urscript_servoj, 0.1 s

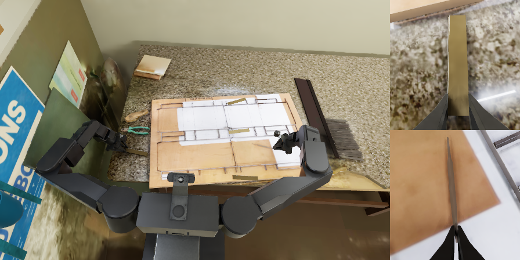R joints -91 60 111 -47 -21 78 -24, 446 -486 29, 12 51 -85, 96 -28 -3, 4. L joints 71 -65 -79 77 26 -81 3, 383 347 21, -7 -57 -82, -99 13 0, 23. Camera -184 -46 1088, 56 1 -83, 5 -100 2
servoj([-1.5951, 1.0480, 1.9324, -0.8189, -0.3718, 1.3673, -0.4274]) # right
rq_move(246) # right
servoj([1.2476, -1.1302, -1.3742, 1.3430, 0.4571, -1.4199, 0.0510]) # left
rq_move(197) # left

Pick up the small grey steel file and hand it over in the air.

servoj([-1.6080, 1.0551, 1.9273, -0.8235, -0.3712, 1.3575, -0.4261]) # right
rq_move(254) # right
rq_move(225) # left
